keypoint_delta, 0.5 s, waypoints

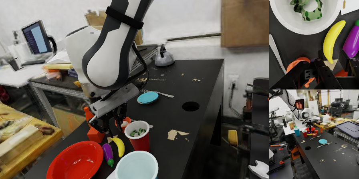R -155 381 447, 1 100 0, -81 1 -59, 36. Camera 445, -11 46 88, 97 22 0

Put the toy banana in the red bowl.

R493550501496500498503499503
